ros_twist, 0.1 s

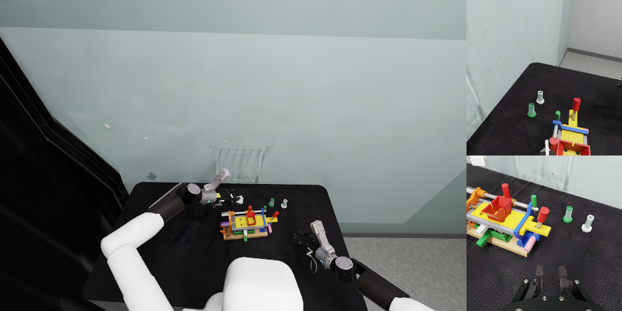R 427 -237 178, 75 46 -47, 52 -85 0, 21. L 565 53 247, 34 -79 -50, -91 -41 2, 4. Camera -79 65 1197, 70 2 -71, 5 -100 3

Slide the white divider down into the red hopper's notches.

right_twist: {linear: {x: 0.000, y: 0.000, z: 0.000}, angular: {x: 0.00, y: 0.00, z: 0.00}}
right_gripper: {position: 0.021}
left_twist: {linear: {x: -0.070, y: -0.114, z: -0.060}, angular: {x: 0.03, y: 0.04, z: -0.45}}
left_gripper: {position: 0.000}
